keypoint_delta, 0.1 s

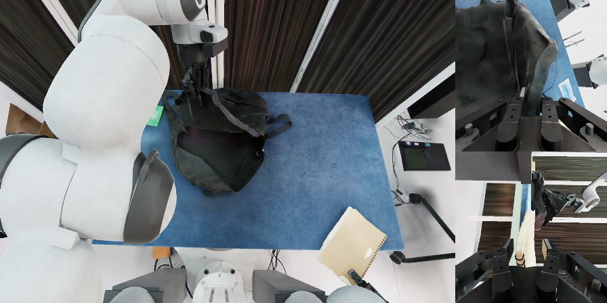R 394 827 -80, -58 2 81, -1 -100 2, 45. L -67 593 392, 7 85 -53, -38 -46 -80, 11. Camera 834, 2 93 36, 100 -2 0

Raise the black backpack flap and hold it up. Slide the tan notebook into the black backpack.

R500499500499462500500543499 L500500500505505508496495491
